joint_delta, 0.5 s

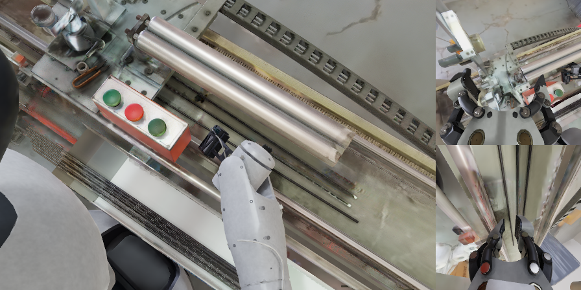R joints -49 -62 28 -89 -81 -34 63, 439 -104 80, 37 8 -93, 93 5 37, 21. L joints 81 -54 -112 -124 36 -5 -76, 456 348 408, 77 -23 -59, -26 -97 3, 121. Camera 186 -206 1052, 22 20 -96, 67 -74 0

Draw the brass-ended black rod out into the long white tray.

R538417458640464468450499
